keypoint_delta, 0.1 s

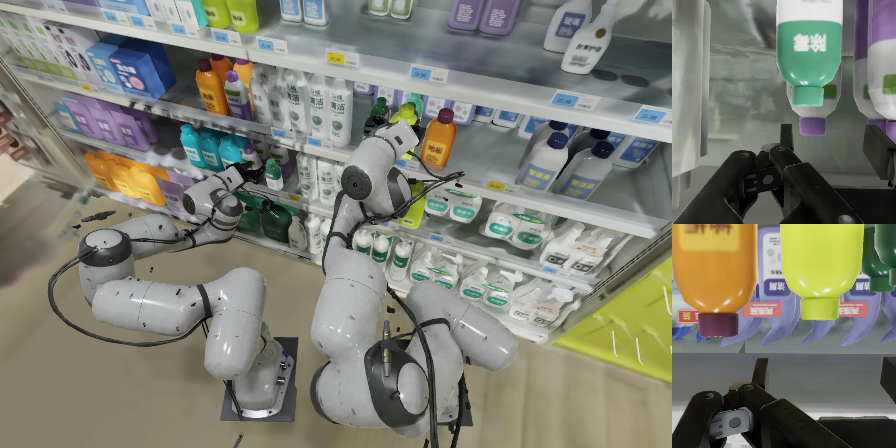R 169 602 797, 40 22 89, -91 1 40, 84. L -312 963 995, 44 34 83, -88 1 47, 58. Camera 1140, -1 80 60, 100 1 0

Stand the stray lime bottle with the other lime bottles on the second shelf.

R501510520500515498491514499 L500500500496500502504500498
